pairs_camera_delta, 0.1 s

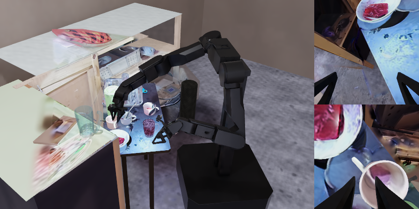R -261 96 1915, -25 94 23, -87 -32 38, 33. L -4 198 1717, -77 56 30, 23 -19 95, 99. Camera 1232, 0 -83 -56

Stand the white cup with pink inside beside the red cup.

R: position x=+2 y=+5 z=+1 rotation rx=+0.2 ry=+0.4 rz=-0.4 grip=+2 | L: position x=+0 y=+0 z=+0
